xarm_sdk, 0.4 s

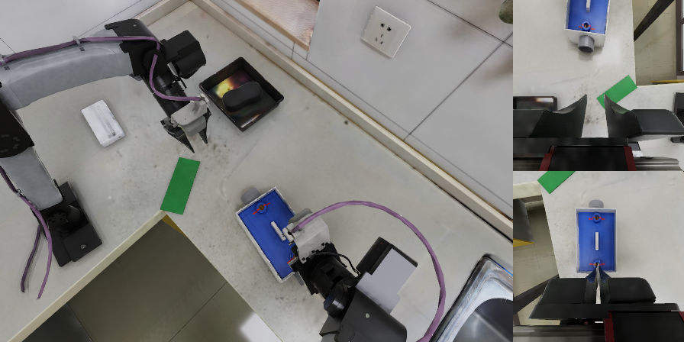R 394 -122 145, 7 72 -69, 100 -5 5, 2. L 366 213 151, 2 -72 -69, -100 -6 4, 35. Camera 284 -114 725, 24 30 -92, 79 -61 0
right.set_servo_cartesian([394.0, -121.7, 145.3, 175.9, -46.5, 89.9])
right.set_gripper_position(17)
left.set_servo_cartesian([365.8, 212.9, 151.5, 177.0, -46.0, -84.6])
left.set_gripper_position(341)

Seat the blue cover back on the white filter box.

right.set_servo_cartesian([393.9, -121.5, 145.4, 175.8, -46.5, 89.9])
right.set_gripper_position(0)
left.set_servo_cartesian([365.2, 211.1, 166.0, 179.9, -47.4, -87.2])
left.set_gripper_position(340)
